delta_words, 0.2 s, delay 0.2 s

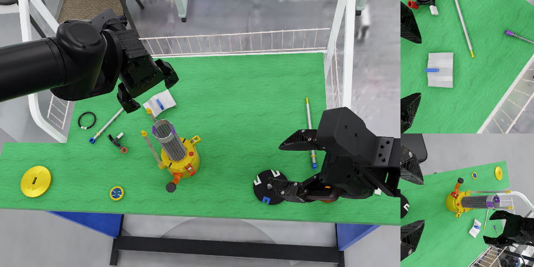R 26 650 215, -70 65 29, 38 0 93, 57. L -240 781 437, -6 99 13, 85 -2 53, 76. Camera 874, -15 91 39, 99 16 0

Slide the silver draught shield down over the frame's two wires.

R tipaway 0 open 1 L right 4 down 6 away 4 tipaway 1 cw 1 tipleft 1 open 1
